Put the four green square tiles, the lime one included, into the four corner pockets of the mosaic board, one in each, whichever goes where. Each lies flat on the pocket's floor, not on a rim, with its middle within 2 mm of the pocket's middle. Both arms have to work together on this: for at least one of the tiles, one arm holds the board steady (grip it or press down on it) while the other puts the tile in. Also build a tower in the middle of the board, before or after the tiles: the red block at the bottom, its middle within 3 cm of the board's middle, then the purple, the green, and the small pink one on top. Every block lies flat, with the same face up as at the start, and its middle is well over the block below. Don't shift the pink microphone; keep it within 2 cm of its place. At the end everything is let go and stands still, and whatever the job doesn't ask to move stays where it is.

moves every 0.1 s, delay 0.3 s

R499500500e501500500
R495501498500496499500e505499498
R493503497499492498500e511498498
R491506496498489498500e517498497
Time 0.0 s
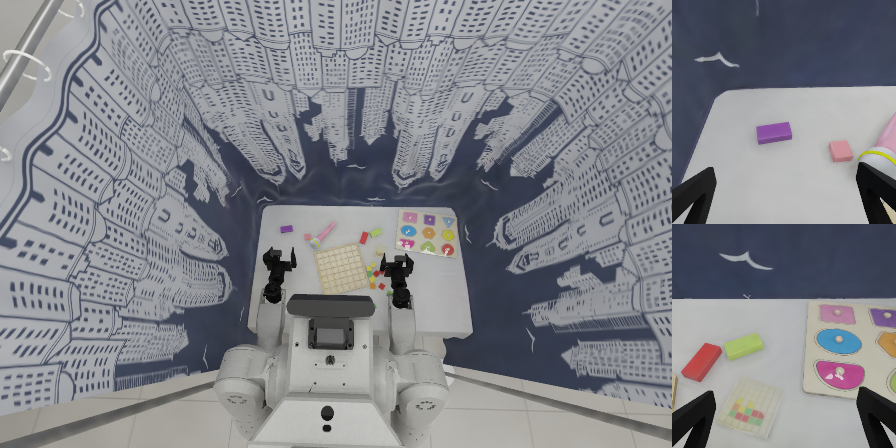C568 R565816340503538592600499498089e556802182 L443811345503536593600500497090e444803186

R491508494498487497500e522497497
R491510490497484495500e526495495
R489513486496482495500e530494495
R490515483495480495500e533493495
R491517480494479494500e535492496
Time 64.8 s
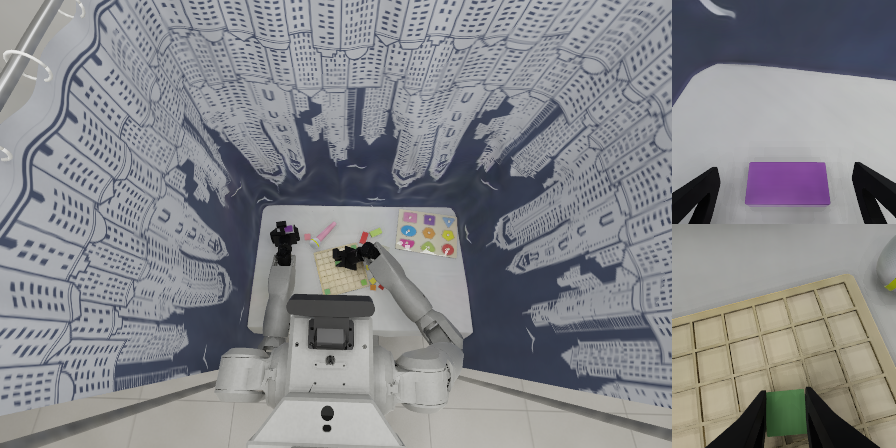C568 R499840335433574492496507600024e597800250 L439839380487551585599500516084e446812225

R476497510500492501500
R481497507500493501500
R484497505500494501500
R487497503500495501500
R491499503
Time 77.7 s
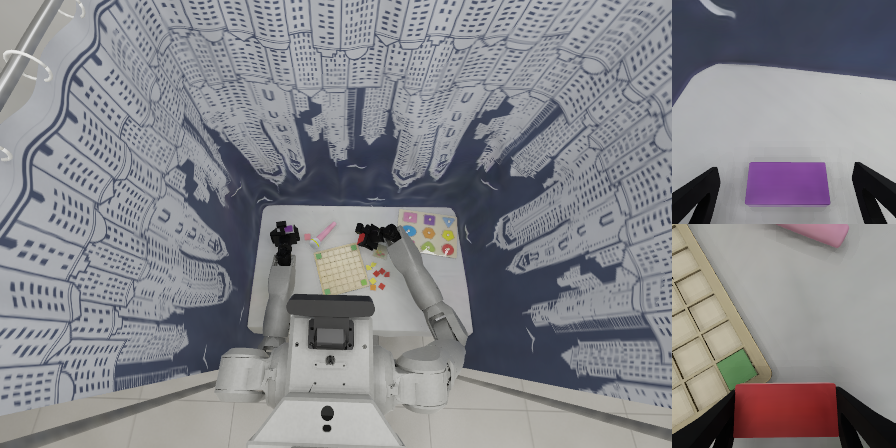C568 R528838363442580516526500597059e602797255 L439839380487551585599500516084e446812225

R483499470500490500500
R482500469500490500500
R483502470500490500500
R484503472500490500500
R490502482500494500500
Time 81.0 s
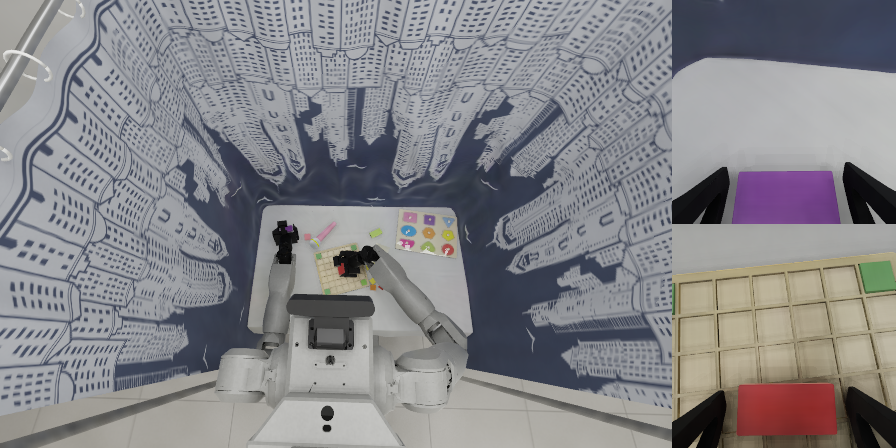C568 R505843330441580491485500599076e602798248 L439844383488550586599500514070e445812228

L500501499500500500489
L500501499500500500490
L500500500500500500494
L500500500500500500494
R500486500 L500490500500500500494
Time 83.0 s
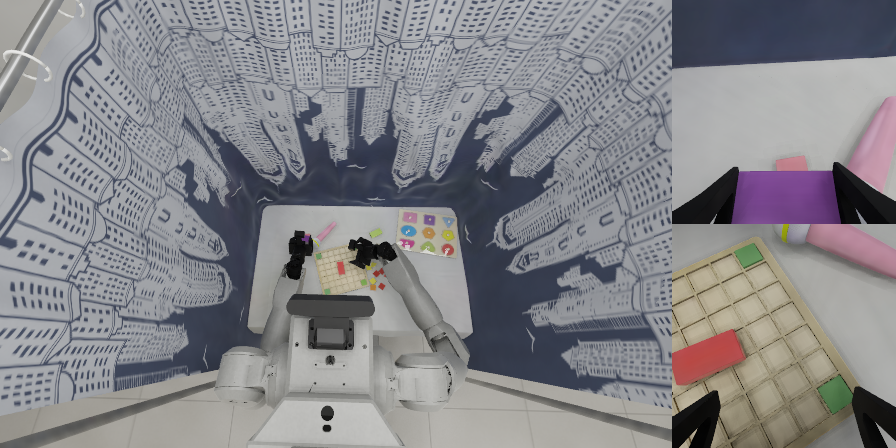C568 R520833346437575519528499596083e601800238 L465830365510550586599499489059e439810212

R512501513500512503500 L525495480500507500500
R513501515500512503500e480509490 L527494480501507500500
R513502515500512503500e478509491 L527496479501507500500
R512502515501512503500 L527498479501507500500
R512502514501512502500 L526498479501507500500
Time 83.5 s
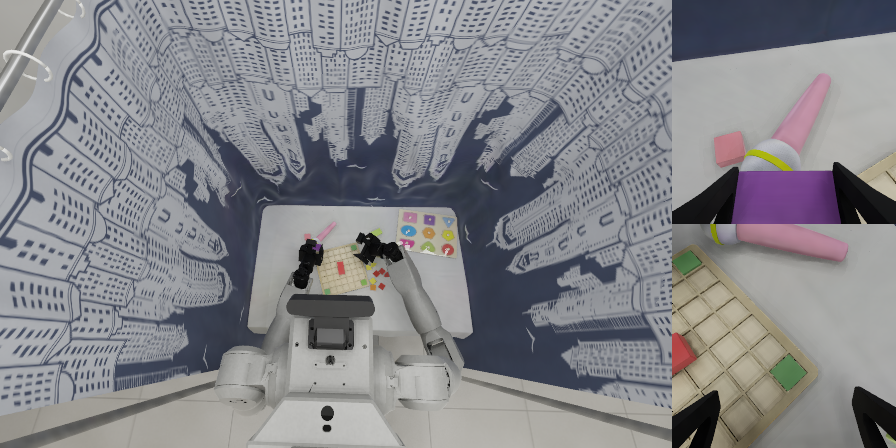C568 R528833354440572534548499587083e596803233 L479829355521551584597499476059e436809205

R512502513500512502500 L526498480501507500500
R513502515501513503500 L527499480501507500500
R514502517501513503500 L527501480501508500500
R511503514501512503500 L525502481501507500500
R511503514501511503500 L521508483501507500500
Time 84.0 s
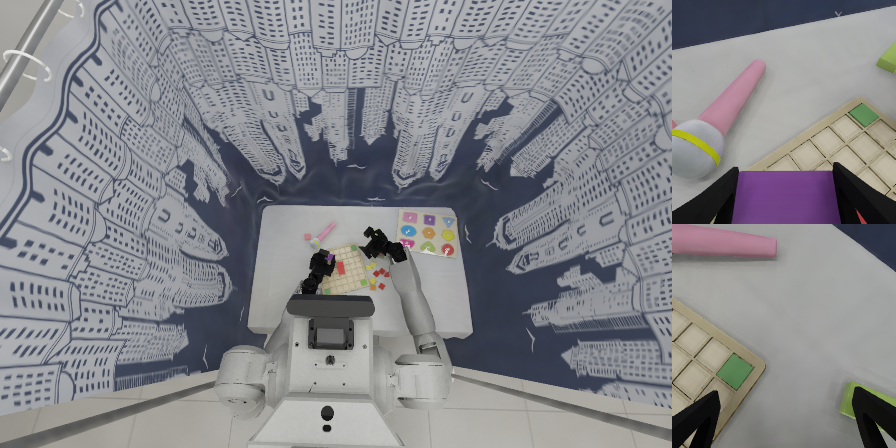C568 R536833362447569549567498574083e587807230 L494830344532550580593499464059e434807200

R510503513501511503500 L518512486500506500500
R509504512501509502500e475505500 L514514489500505501500
R506503509500507502500e477504500 L510513491500504501500
R502502505500504501500 L506506495
R503502506501505501500
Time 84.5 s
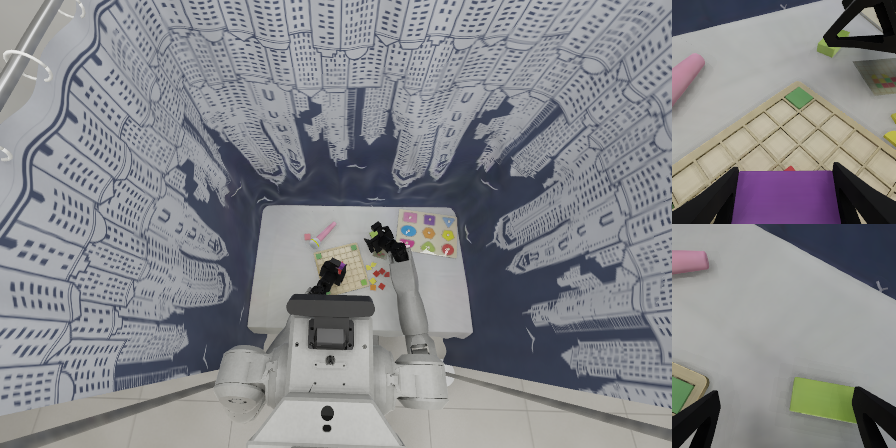C568 R543834370456566562581499559083e577809229 L506834335542550576588499452059e431806198

R507503507501506501500
R506505507501506501500 L498499501
R503504505501505501500 L498499501
R503504505500504501500
R504503505500504501500
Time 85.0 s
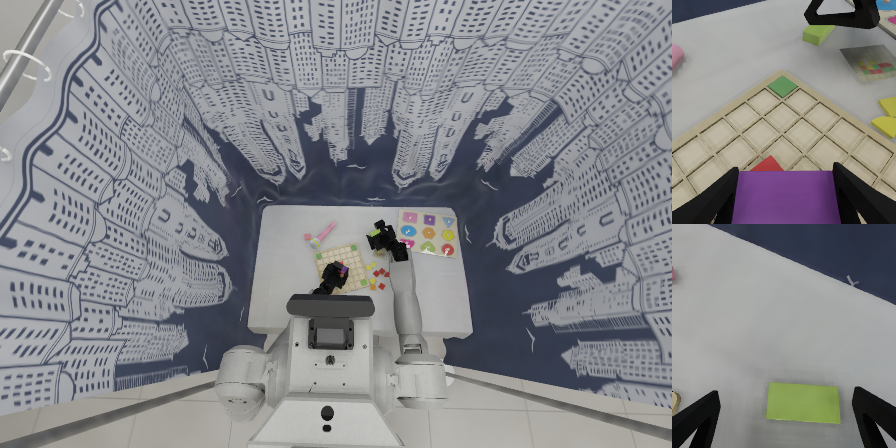C568 R547836374462564567587499550083e569811229 L509837332544550575586499449059e431806198

R505503506501505501500e485501501
R503501505501504501500e485501501
R499500503
R499499502
hold
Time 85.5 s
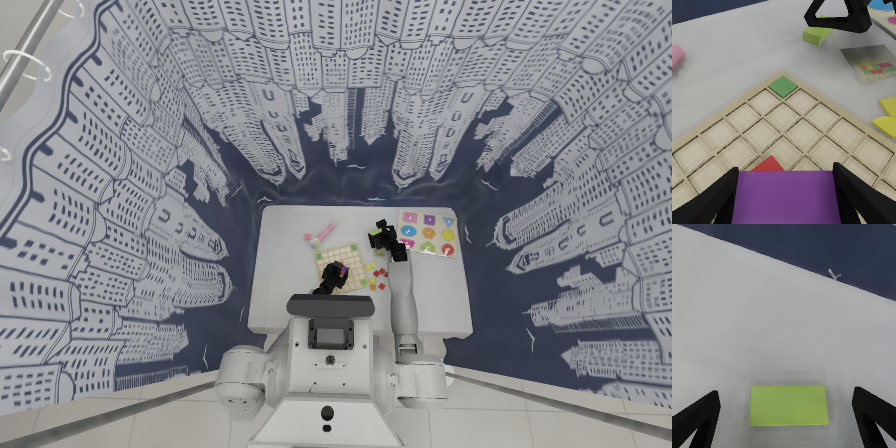C568 R549838376467563570590500543083e564811229 L509837333544550575586499449059e430806198

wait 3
R499506504501498500494 L499503502
R498513508501496500494 L498506505
R501518506 L498506504
R502515504 L499506502
R499509501 L501503501
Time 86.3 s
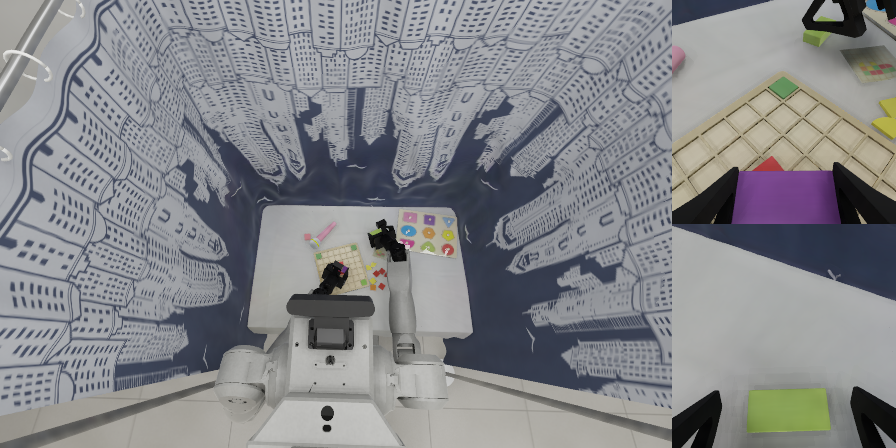C568 R549840376466563570590500543080e562812230 L509837333544550575586499449059e430806198

R499503500 L501504501
R499499500500500500494 L501503501500500500519
R499499500500500500494 L501501501500500500519
R499500500500500500488 L500500501500500500512
R499500500500500500488
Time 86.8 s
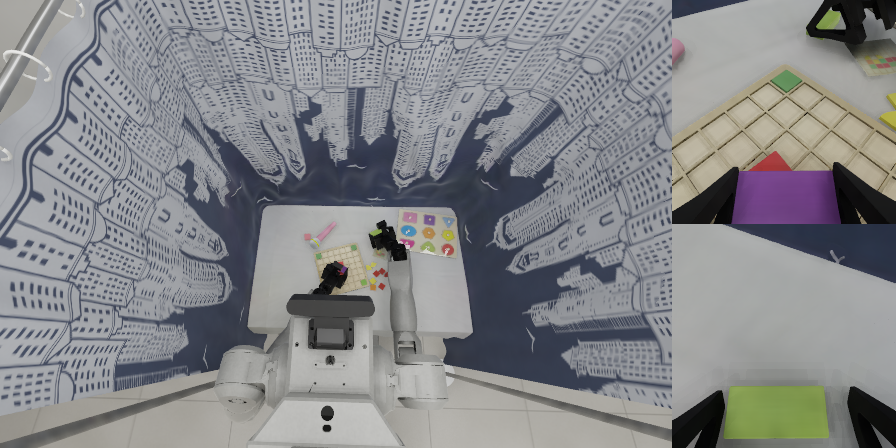C568 R550845378465563570589500545076e563811231 L508839333544550575586500450062e430806198

R500500500500500500488
R500499500500500500488
R500500500500500500489
R500500500500500500489
R499500500500500500494
